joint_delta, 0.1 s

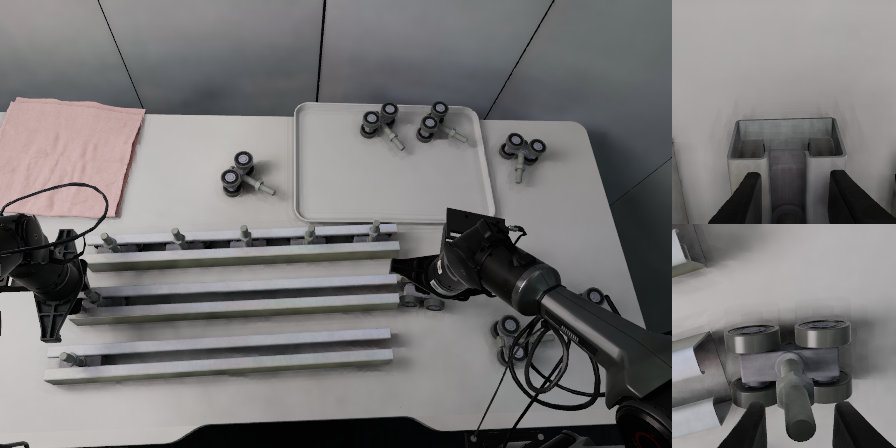R joints 25 93 -49 -10 46 44, 269 -209 93, 14 -5 -99, -22 -98 1, 29. L joints 9 99 -46 -1 43 -83, 263 347 54, -1 0 -100, 100 3 -1, 30. Camera 28 22 843, 42 -9 -90, -3 -100 9

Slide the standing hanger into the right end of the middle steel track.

R514456473508564468501 L499519507499486501501
